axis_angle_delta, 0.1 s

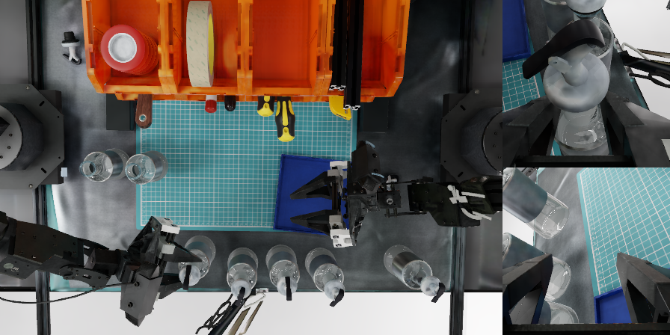R -120 -84 108, -13 95 -30, 76 -10 -64, 46. L -223 101 151, -24 -79 -56, -95 30 -1, 25. Camera -1 4 866, -7 0 -100, 1 -100 0

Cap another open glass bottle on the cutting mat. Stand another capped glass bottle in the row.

right position: 0.3 -0.7 -0.3; rotation: -0.70 0.70 -0.15 3.5; gripper: 4.7
left position: -1.6 0.3 0.3; rotation: -0.51 0.22 -0.83 2.0; gripper: 1.3
